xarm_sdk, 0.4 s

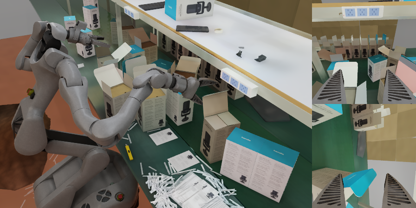R 623 -405 342, 89 -9 -45, 45 -5 89, 119. L 334 320 408, 93 -1 -37, -2 -100 -3, 119. Base. Camera -162 -1315 1078, 38 73 -56, 89 -46 0
right.set_servo_cartesian([622.9, -405.4, 342.3, 116.9, -0.3, 84.3])
right.set_gripper_position(842)
left.set_servo_cartesian([333.6, 320.0, 408.2, -175.3, -68.5, -5.8])
left.set_gripper_position(843)
base.move(0.0, 0.0, 0.0)

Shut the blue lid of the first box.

right.set_servo_cartesian([626.1, -457.3, 361.1, 116.1, -0.3, 84.1])
right.set_gripper_position(849)
base.move(-0.1, 0.0, 0.0)
